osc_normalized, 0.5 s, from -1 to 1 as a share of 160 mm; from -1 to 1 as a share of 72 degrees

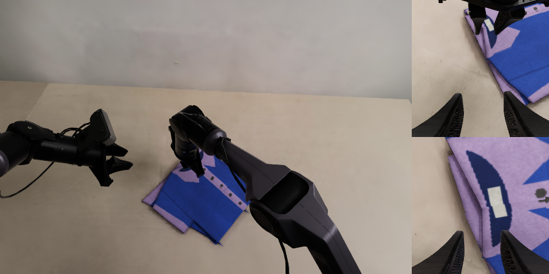R 390 75 56, 16 13 -98, -80 -57 -20, 32. L 323 215 154, 33 -57 -75, -86 -51 1, 36. Camera 9 -12 708, 58 4 -81, 7 -100 0

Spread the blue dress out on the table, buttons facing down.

[0.005, -0.002, -0.076, -0.011, 0.010, 0.005, 0.37, 0.000, 0.000, 0.000, 0.000, 0.000, 0.000, 0.27]
